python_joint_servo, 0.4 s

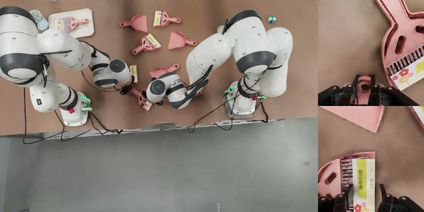R joints 86 27 5 -127 -22 159 145, -25 45 23, 8 12 -99, -54 -83 -15, 51. L joints -80 6 0 -164 -1 170 -136, 65 182 16, 0 0 -100, 84 -54 0, 24. Camera -315 8 1161, 22 -1 -98, -7 -100 -1
right.servo_j([1.509, 0.463, 0.092, -2.224, -0.391, 2.782, 2.530])
right.gripper.move(0.051)
left.servo_j([-1.396, 0.102, 0.001, -2.861, -0.010, 2.965, -2.379])
left.gripper.move(0.024)

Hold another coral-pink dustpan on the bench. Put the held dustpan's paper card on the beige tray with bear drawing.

right.servo_j([1.519, 0.485, 0.080, -2.212, -0.399, 2.802, 2.535])
left.gripper.move(0.000)
